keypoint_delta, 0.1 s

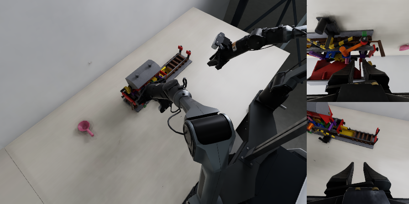R 275 655 627, -51 82 26, 46 0 89, 28. L -45 685 473, -52 71 48, -68 -1 -73, 22. Camera 797, 0 85 52, 100 0 0

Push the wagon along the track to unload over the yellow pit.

R500500500498500496502500504 L492506502499500499498499500
